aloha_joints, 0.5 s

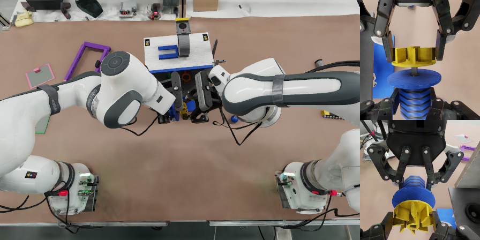R joints 79 -9 -14 -142 75 163 -101, 234 9 278, -3 71 -70, 99 12 8, 61. L joints -9 -22 -53 -141 -34 141 47, 227 72 261, 3 -25 -97, -99 -10 -1, 45. Camera -51 23 935, 35 0 -94, 0 -100 -1
[-0.154, -0.387, -0.932, -2.465, -0.598, 2.464, 0.815, 0.52, 1.382, -0.164, -0.236, -2.475, 1.303, 2.847, -1.756, 0.70]

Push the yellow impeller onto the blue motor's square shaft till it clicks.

[-0.160, -0.390, -0.930, -2.470, -0.603, 2.464, 0.817, 0.05, 1.375, -0.182, -0.248, -2.496, 1.297, 2.829, -1.759, 0.24]
